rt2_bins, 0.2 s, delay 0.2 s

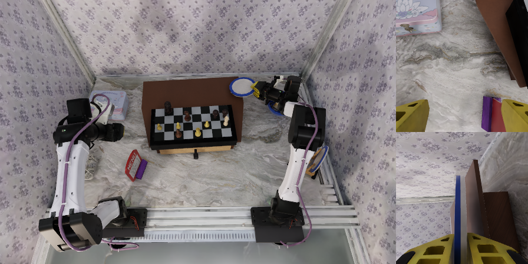R 556 -261 130, 59 79 -19, -9 -17 -98, 8. L 275 322 235, 56 -9 -82, -15 -99 0, 59. Camera -171 -6 974, 50 1 -86, -1 -100 -1

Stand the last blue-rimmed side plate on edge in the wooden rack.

0 107 100 139 91 133 102 255 128 128 128 128 128 128 90
